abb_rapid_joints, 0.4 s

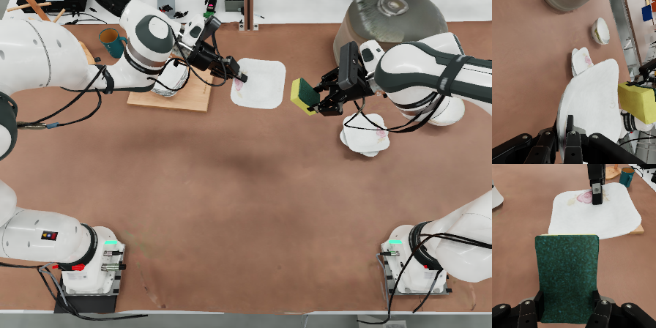R joints 39 -22 -6 -149 61 146 -94, 381 -174 311, 12 70 -70, 99 -16 1, 54. L joints -7 15 -30 -114 -63 133 35, 469 27 295, -14 -81 -57, -36 -49 79, 10. Camera -92 7 1032, 36 1 -93, 0 -100 -1
T_ROB_R: MoveAbsJ [39.2,-22.2,-5.6,-149.2,60.8,145.8,-93.9], vmax, fine, tool0;
T_ROB_R: g_MoveTo 53.7;
T_ROB_L: MoveAbsJ [-6.7,14.6,-30.4,-114.1,-63.4,133.3,34.9], vmax, fine, tool0;
T_ROB_L: g_MoveTo 10.2;

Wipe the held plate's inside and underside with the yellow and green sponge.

T_ROB_R: MoveAbsJ [38.1,-29.3,3.5,-148.7,54.7,144.5,-77.9], vmax, fine, tool0;
T_ROB_R: g_MoveTo 13.2;
T_ROB_L: MoveAbsJ [-12.4,21.0,-31.2,-107.6,-62.1,138.8,31.1], vmax, fine, tool0;
T_ROB_L: g_MoveTo 0.0;
